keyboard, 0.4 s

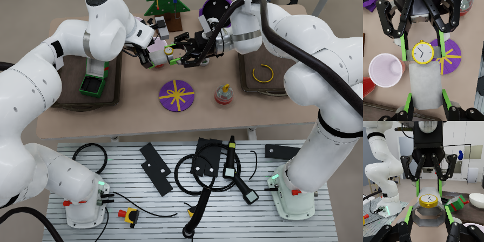R -54 908 629, -95 0 -31, -31 0 95, 59. L -129 900 606, 23 97 8, 32 0 -95, 51. Camera 1105, -1 93 38, 100 1 0

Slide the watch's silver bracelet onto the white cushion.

R> a12 s4 x40 L> x41
